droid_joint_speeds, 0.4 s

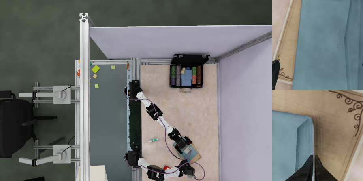R joints -8 113 75 -22 -3 46, 452 -334 30, 49 -1 -87, -70 -60 -39, 1. L joints -51 135 114 -8 -6 -3, 426 -187 110, 62 -60 -50, -69 -72 0, 89. Camera 12 265 2051, -1 2 -100, 100 -1 -1

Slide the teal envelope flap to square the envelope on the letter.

[-0.04, 0.09, 0.14, -0.05, -0.02, -0.03, 1.00, 0.00, 0.00, 0.01, -0.01, -0.02, 0.00, 0.00]
